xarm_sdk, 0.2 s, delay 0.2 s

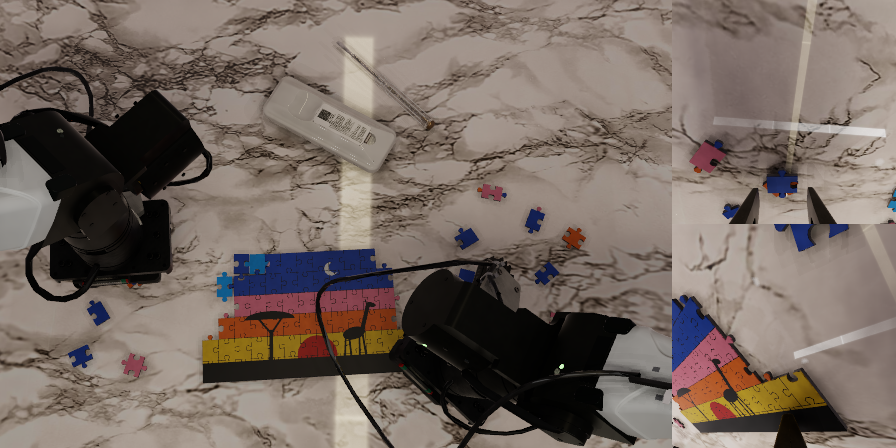R 151 -83 17, 19 44 -88, -54 -70 -47, 0. L 232 180 25, 0 0 -100, 10 -99 0, 30. Camera -2 -4 859, 32 -1 -95, 2 -100 2
right.set_servo_cartesian([151.4, -83.4, 16.5, -151.9, 5.8, -34.2])
right.set_gripper_position(0)
left.set_servo_cartesian([231.6, 180.4, 24.8, 179.7, 0.0, 5.9])
left.set_gripper_position(268)

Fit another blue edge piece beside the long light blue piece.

right.set_servo_cartesian([156.1, -92.8, 10.7, -153.9, 4.4, -35.9])
left.set_servo_cartesian([230.5, 181.6, 19.4, 179.9, 0.0, 5.8])
left.set_gripper_position(264)
